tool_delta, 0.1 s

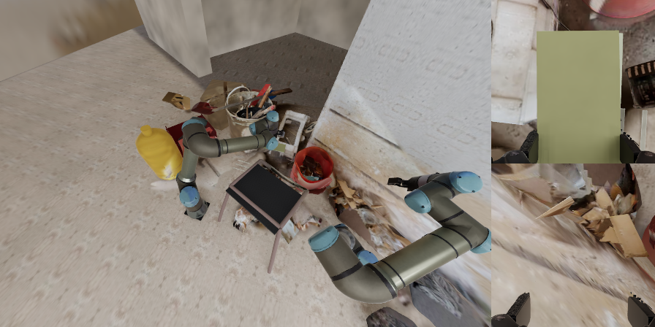R 780 749 412, 16 88 44, -93 -1 37, 88. L 202 946 876, 12 99 10, -30 13 -95, 74. Camera 1163, 0 80 60, 100 0 0

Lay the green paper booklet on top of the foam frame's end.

R500500500500500500501 L539448518502500500482
